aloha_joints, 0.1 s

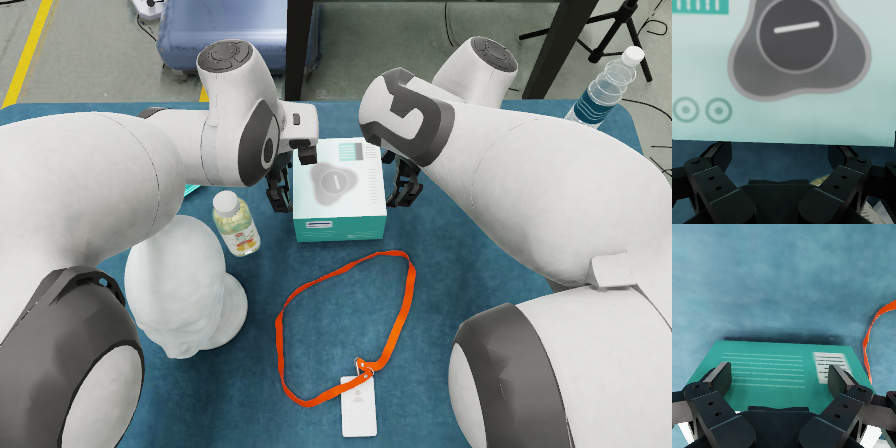R joints 18 35 -9 -103 34 133 27, 632 -91 81, -5 32 -95, -100 -7 2, 85. L joints -7 31 -6 -109 -8 140 33, 614 94 83, -2 -14 -99, -99 -10 3, 85. Camera 198 -9 861, 40 1 -91, 3 -100 0
[-0.120, 0.538, -0.102, -1.907, -0.133, 2.450, 0.578, 1.00, 0.313, 0.603, -0.159, -1.801, 0.587, 2.321, 0.471, 1.00]

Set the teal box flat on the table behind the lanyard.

[-0.124, 0.592, -0.100, -1.874, -0.125, 2.495, 0.586, 1.00, 0.290, 0.668, -0.131, -1.755, 0.627, 2.348, 0.424, 1.00]
